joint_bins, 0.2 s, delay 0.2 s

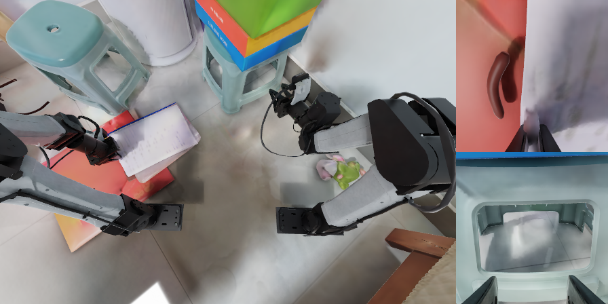R joints 4 112 32 69 -26 -5, 434 -157 205, 85 49 -19, 50 -86 0, 47. L joints 44 117 54 -28 0 7, 214 463 39, -2 -3 -100, 60 -80 1, 9. Camera 65 15 683, 27 -1 -96, 3 -100 2

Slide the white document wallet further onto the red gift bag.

128 128 128 128 128 128 127 148 132 135 124 129 148 0
